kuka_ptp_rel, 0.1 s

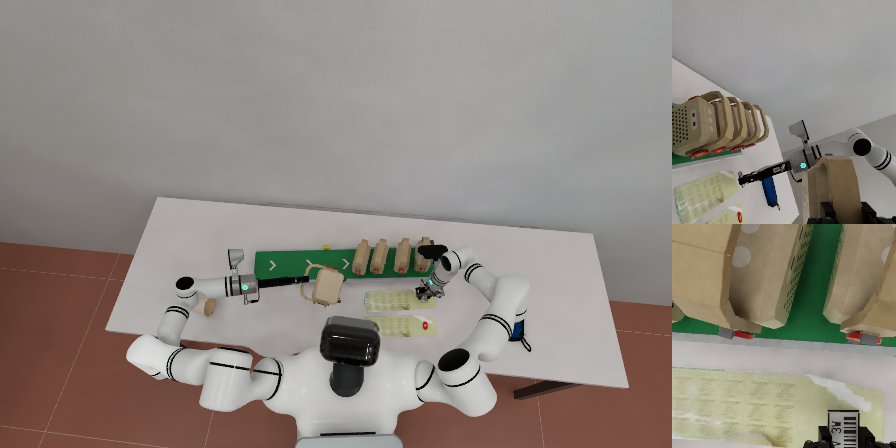R joints 47 77 -149 -63 89 56 18, 343 -279 52, 1 8 -100, 10 -99 -8, 25. L joints -10 -78 110 70 -147 -75 39, 303 123 309, 19 -96 -19, -31 -24 92, 22. Camera -120 2 1398, 49 2 -87, 1 -100 -2

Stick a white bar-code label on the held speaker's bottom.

R: PTP_REL {A1 -1.62, A2 -2.00, A3 2.23, A4 -1.55, A5 3.17, A6 0.56, A7 -3.09}
R: GRIP(17.8)
L: PTP_REL {A1 0.33, A2 -0.32, A3 0.08, A4 -0.18, A5 -0.47, A6 -0.03, A7 -0.26}
L: GRIP(0.4)
